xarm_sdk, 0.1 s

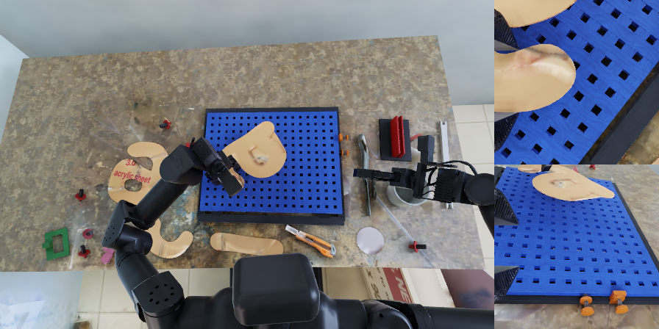R 392 -292 164, 29 69 -66, 4 -70 -71, 43. L 414 158 82, -1 -8 -100, -58 81 -6, 65. Camera 145 -14 1127, 28 9 -95, 1 -100 -9
right.set_servo_cartesian([392.2, -292.0, 163.7, -132.9, -13.3, -10.4])
right.set_gripper_position(354)
left.set_servo_cartesian([414.3, 158.5, 82.0, -176.5, -2.8, -144.5])
left.set_gripper_position(533)

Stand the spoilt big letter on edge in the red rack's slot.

right.set_servo_cartesian([384.6, -283.7, 177.8, -121.5, -10.6, -14.2])
right.set_gripper_position(353)
left.set_servo_cartesian([418.2, 87.4, 91.5, -172.8, -3.7, -149.1])
left.set_gripper_position(406)
